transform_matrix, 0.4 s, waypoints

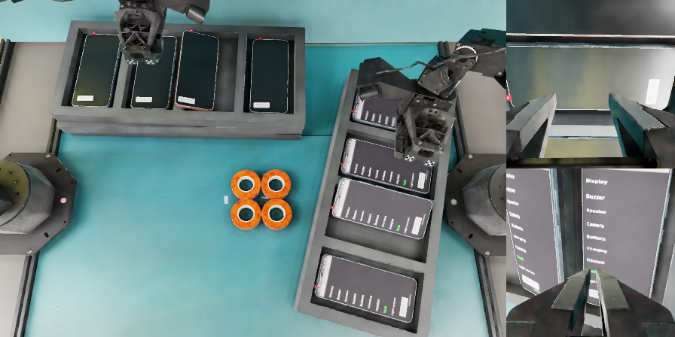R 72 -245 124, -31 11 -94, 92 -23 -33, 3. L 266 188 150, 1 -2 -100, -100 2 -1, 38. Camera -136 5 694, 29 1 -96, 0 -100 -1
right matrix: 0.252 0.916 -0.313 0.072 0.967 -0.229 0.111 -0.245 0.030 -0.331 -0.943 0.124; gripper: 0.003
left matrix: -0.023 -1.000 0.007 0.266 -1.000 0.023 -0.015 0.188 0.015 -0.007 -1.000 0.150; gripper: 0.038

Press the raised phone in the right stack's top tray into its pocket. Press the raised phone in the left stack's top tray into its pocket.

right matrix: 0.262 0.911 -0.319 0.047 0.965 -0.244 0.096 -0.246 0.010 -0.333 -0.943 0.091
left matrix: -0.032 -0.999 -0.010 0.261 -0.999 0.032 0.003 0.179 -0.003 0.010 -1.000 0.115
